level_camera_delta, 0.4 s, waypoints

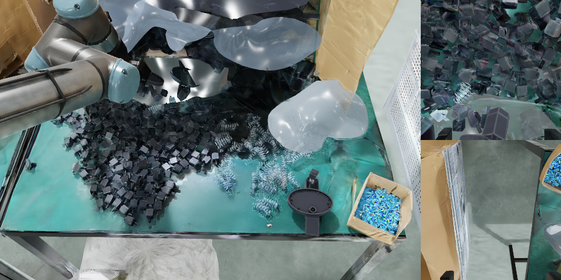R 553 430 351, 3 88 47, -100 0 6, 88. L -253 724 704, 9 96 26, -94 0 34, 88. Camera 842, -4 82 57, 100 5 0

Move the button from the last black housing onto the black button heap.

L644499459499508500500
